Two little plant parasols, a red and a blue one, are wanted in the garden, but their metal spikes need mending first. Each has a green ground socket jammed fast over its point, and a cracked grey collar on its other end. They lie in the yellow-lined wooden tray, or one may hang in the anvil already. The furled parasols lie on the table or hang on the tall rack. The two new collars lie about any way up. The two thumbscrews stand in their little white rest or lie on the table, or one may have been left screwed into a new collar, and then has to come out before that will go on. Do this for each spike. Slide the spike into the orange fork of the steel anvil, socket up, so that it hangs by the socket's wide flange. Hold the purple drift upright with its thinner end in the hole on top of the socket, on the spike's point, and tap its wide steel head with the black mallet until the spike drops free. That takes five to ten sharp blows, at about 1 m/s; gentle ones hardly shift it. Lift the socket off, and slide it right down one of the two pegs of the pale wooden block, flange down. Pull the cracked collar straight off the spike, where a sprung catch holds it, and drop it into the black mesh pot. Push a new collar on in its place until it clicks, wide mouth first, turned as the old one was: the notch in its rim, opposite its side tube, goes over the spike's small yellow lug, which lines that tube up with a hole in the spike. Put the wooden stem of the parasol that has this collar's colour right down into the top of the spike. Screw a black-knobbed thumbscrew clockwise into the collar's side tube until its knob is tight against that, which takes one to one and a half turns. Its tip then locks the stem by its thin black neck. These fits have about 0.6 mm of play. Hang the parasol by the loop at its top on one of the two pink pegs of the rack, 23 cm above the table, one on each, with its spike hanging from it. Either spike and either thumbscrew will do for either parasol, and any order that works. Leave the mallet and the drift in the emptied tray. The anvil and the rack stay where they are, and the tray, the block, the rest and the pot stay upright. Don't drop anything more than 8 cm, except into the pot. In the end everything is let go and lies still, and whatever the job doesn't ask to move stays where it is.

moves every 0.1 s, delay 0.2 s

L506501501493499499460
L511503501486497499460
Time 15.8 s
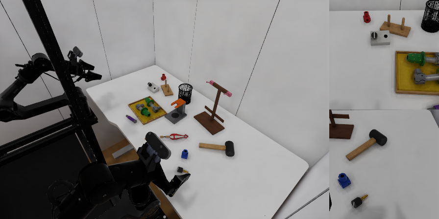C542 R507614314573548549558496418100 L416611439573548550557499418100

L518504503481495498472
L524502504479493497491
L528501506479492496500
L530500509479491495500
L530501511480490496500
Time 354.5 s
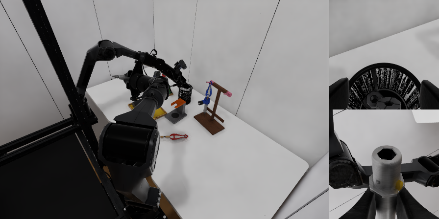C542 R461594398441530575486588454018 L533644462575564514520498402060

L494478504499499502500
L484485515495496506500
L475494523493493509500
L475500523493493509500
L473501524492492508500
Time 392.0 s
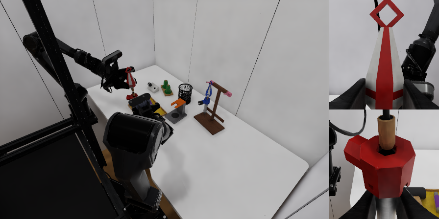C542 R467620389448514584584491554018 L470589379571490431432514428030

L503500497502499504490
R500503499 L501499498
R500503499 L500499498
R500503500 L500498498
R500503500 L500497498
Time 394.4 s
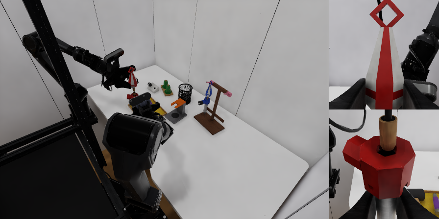C542 R468619389448513584584491553018 L472588379573496432433513427030

L501516502
L501517502501500503490
L501519503501499504490
L501522503501499504490
L502525504502499504490
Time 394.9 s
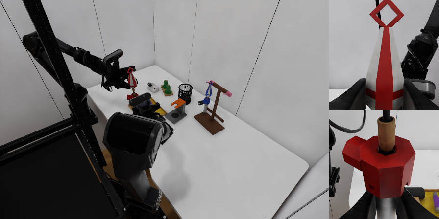C542 R468619389448514584584491553018 L471589379572494431432515428030

R500498499 L502526504502499505490
R499497499 L502528505502499506490
R499497500 L502530505502498506490
R500497500 L503532506503498507490
R500496500 L500500500500500500490
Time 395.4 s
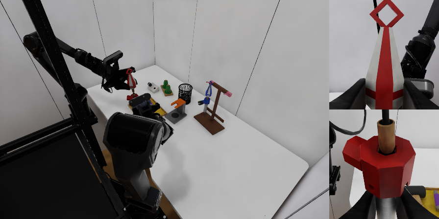C542 R468620389448515584584491554018 L470590379571491430431515429030

R501496500 L500500500
R501497500 L501503500
L501505501
L501505501
L501505501
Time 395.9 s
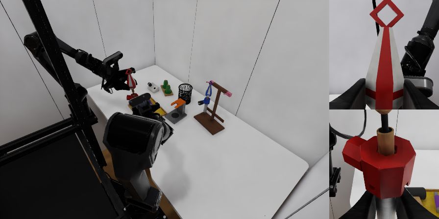C542 R467620389448514584584491554018 L470590379570490429431515429030

L501506501
L502506500502499505490
L504505499503499507490
L505506499504498509490
L505507499504498510490
L504510500503498508490
L503513501503498506490
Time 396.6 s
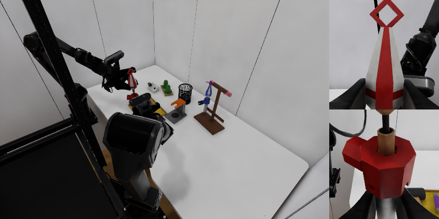C542 R468619389448513584584491553018 L471590379571495430431513429030

L502513502503499504490
L502515502502499504490
L501517503502499504490
L501517502502499504490
L501518503501499503490
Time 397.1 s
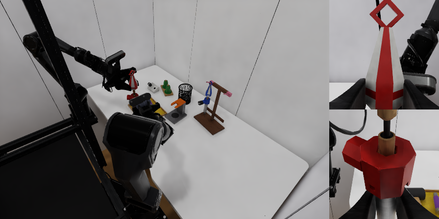C542 R468619389448514584584491554018 L472591379572498431431512428030

L501519504501499503490
L501518503
L501516503
L501517503
L501515503
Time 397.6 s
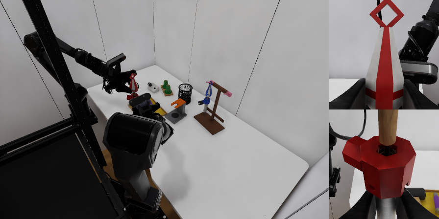C542 R468619389448514584584491554018 L472595379572500431431512428030

L500514503
L500515503
L501517503500500503490
L501518504501499503490
L501519504501499504490
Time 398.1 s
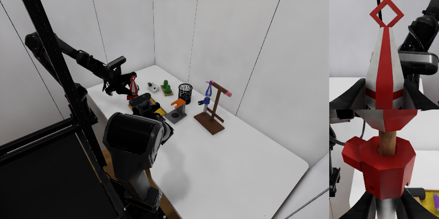C542 R468619389448514584584491554018 L471597380572499431431512428030

L501518503501499504490
L501517503501499505490
L501517503501499505490
L501517503502499505490
L501517503502499505490
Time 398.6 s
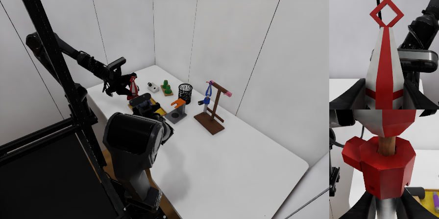C542 R468620389448514584584491553018 L471598380572497431431512428030

L501517503502499505490
L501516502502499505490
R499498500 L501515502502499504490
R499497500 L501512502502499504490
R499496500 L501511501502499503490
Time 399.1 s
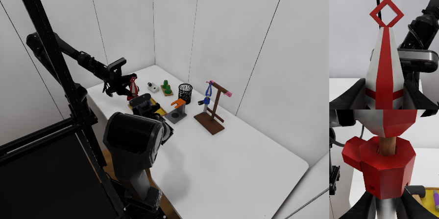C542 R468620389448515584584491553018 L471598380572497430431511429030

R499496500 L501511502502499503490
R499497500 L500507501502499502520
R500497500 L500502501501499501520
R500497500 L496502505501500501515
L491493507
L482492517499500497500
L474492524499499497500
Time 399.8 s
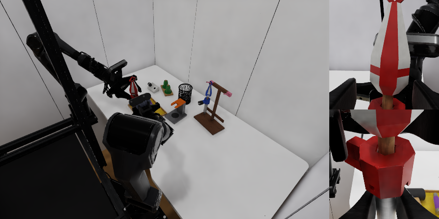C542 R468619389448513584584491553018 L471602382573501432432510428048

L479492518499499497500
L490488519497494497500
L499483525496488496500
L506484533495483497500
L511486537495481498500
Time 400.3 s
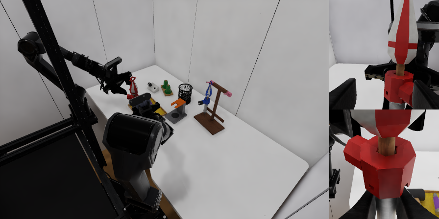C542 R468619389448513584584491553018 L466603392578502437438510422048

L513491539495480500500
L513494539495480501500
L512498539495480502500
L511500539495480502500
L509503540496481503500
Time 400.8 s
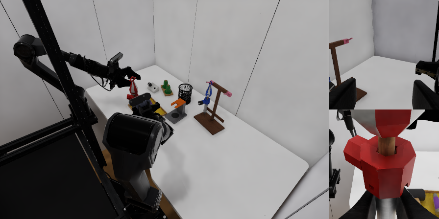C542 R468619389448513584584491553018 L471603408592503462461503408048

L508505541496481504500
L506502529497487503500
L505505528497487504500
L505508531496486505500
L505505525497489503500
